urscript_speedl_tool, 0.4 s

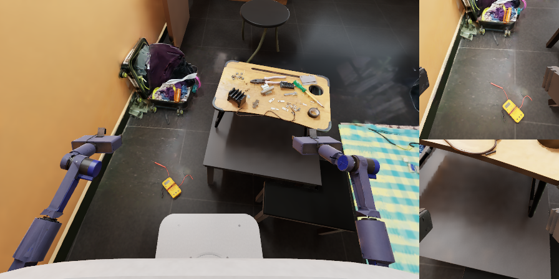R 420 764 452, 0 69 73, 100 -2 2, 82. L -440 759 455, -2 68 73, 100 3 0, 82. Base. Head 0 60. Camera 816, 0 87 50, 100 0 0

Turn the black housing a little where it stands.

speedl(in_tool([0.000, 0.000, 0.000, 0.00, 0.00, 0.00]), a=5) # right
rq_move(1) # right
speedl(in_tool([0.000, 0.000, 0.000, 0.00, 0.00, 0.00]), a=5) # left
rq_move(0) # left
set_base([0.051, -0.003, 0.000])
set_head([0.00, 0.00])
